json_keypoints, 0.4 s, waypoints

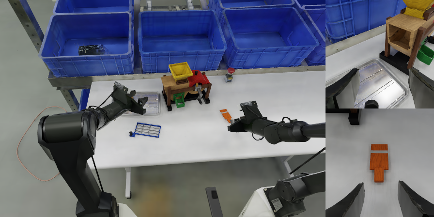R 304 -242 54, 71 12 -70, 17 -99 0, 41. L 419 163 132, 71 -62 -34, -66 -75 0, 59. Camera -137 126 733, 62 -7 -78, -11 -99 0
{"right": {"points": [219.0, -255.7, 137.5, 298.7, -211.7, 53.6, 309.0, -271.3, 53.9]}, "left": {"points": [333.7, 237.3, 172.6, 392.5, 133.0, 131.9, 444.7, 192.6, 131.9]}}

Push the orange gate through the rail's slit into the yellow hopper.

{"right": {"points": [230.1, -251.0, 123.8, 310.0, -207.7, 39.9, 318.9, -266.7, 39.1]}, "left": {"points": [333.8, 237.3, 172.7, 392.6, 133.0, 132.1, 444.9, 192.7, 132.1]}}
